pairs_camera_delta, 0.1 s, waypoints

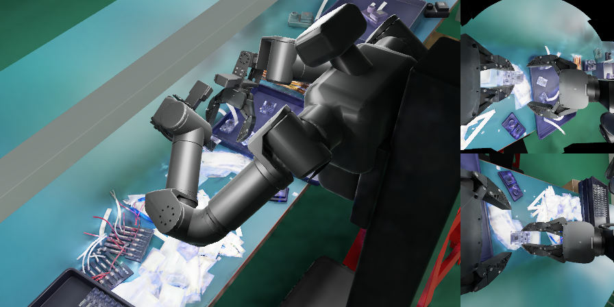R -29 -45 1689, -35 90 27, -77 -44 46, 108. L -70 -29 1669, 36 29 89, 77 45 -46, 40. Camera 1253, 0 -71 -70

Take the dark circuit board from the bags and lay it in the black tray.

R: position x=-14 y=+1 z=+1 rotation rx=+0.3 ry=+0.0 rz=+0.3 grip=+1 | L: position x=+0 y=+1 z=-1 rotation rx=+0.0 ry=-0.1 rz=-0.1 grip=-12
